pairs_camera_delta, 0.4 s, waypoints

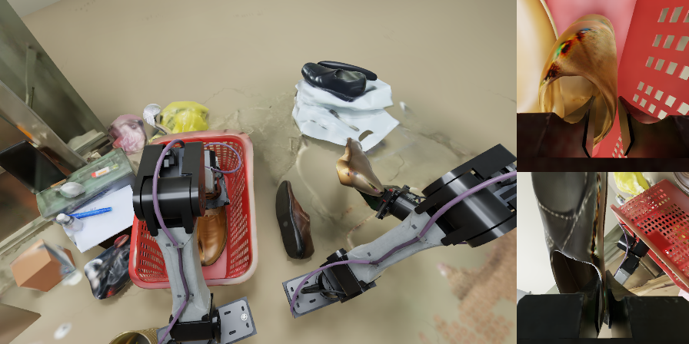R 252 32 679, -63 -50 59, -36 86 35, 5. L -129 104 891, 2 15 99, 98 -22 2, 28. Camera 895, 0 -48 -88

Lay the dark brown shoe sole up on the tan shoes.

R: position x=+0 y=+0 z=+0 grip=-5 | L: position x=+1 y=-34 z=-75 rotation rx=-0.5 ry=+2.1 rz=-3.6 grip=-1
